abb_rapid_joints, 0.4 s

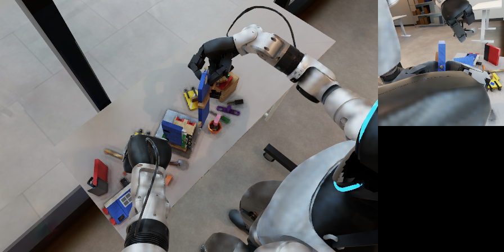R joints -51 -44 21 26 22 27 51, 343 -98 205, -44 88 -16, 89 42 -16, 9, tips -19 82 125, -19 96 121, -51 43 53. L joints -102 75 -122 -20 16 10 11, 305 149 167, 16 22 -96, 43 -89 -13, 47, tips 21 52 128, 19 104 127, 47 33 51. Camera 134 191 719, 28 -30 -91, -73 -68 0
T_ROB_R: MoveAbsJ [-50.7,-43.5,21.5,26.5,22.1,26.9,50.5], vmax, fine, tool0;
T_ROB_R: g_MoveTo 9.0;
T_ROB_R: Set_thumb [-19.1,82.1,125.3];
T_ROB_R: Set_index [-18.9,96.2,121.1];
T_ROB_R: Set_middle [-50.6,42.7,53.3];
T_ROB_L: MoveAbsJ [-102.0,75.2,-121.6,-20.4,15.8,10.1,10.8], vmax, fine, tool0;
T_ROB_L: g_MoveTo 47.2;
T_ROB_L: Set_thumb [20.8,52.0,128.1];
T_ROB_L: Set_index [18.7,103.5,126.5];
T_ROB_L: Set_middle [47.2,33.2,50.8];

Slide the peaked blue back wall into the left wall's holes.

T_ROB_R: MoveAbsJ [-57.6,-28.0,31.3,41.0,5.3,12.1,32.2], vmax, fine, tool0;
T_ROB_R: g_MoveTo 0.0;
T_ROB_R: Set_thumb [-19.1,82.0,125.3];
T_ROB_R: Set_index [-19.0,96.3,121.2];
T_ROB_L: MoveAbsJ [-85.9,60.0,-115.5,3.7,-4.2,4.2,19.7], vmax, fine, tool0;
T_ROB_L: g_MoveTo 42.1;
T_ROB_L: Set_thumb [20.7,52.8,128.1];
T_ROB_L: Set_index [18.5,102.8,126.4];
